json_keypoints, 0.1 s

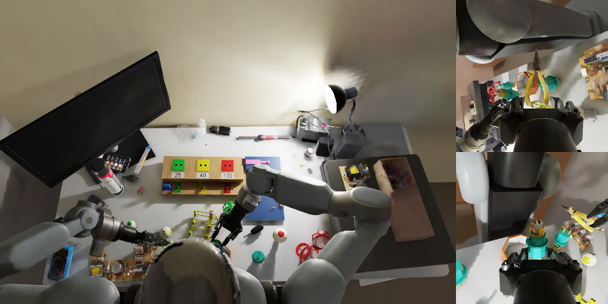R 214 -27 92, -60 54 -59, 49 83 26, 34. L 210 146 129, -14 -75 -64, 16 63 -76, 55. Camera -20 -39 1305, 44 -3 -90, -2 -100 2
{"right": {"points": [286.2, -91.3, 162.9, 200.8, -49.4, 85.0, 227.3, -4.5, 98.7]}, "left": {"points": [226.0, 235.9, 206.6, 215.8, 169.0, 100.8, 203.8, 122.3, 157.8]}}

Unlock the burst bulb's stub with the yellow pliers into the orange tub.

{"right": {"points": [286.8, -92.5, 162.3, 209.5, -36.6, 88.9, 219.3, -19.9, 94.0]}, "left": {"points": [220.3, 227.9, 209.6, 201.9, 143.6, 124.5, 192.3, 125.8, 150.7]}}
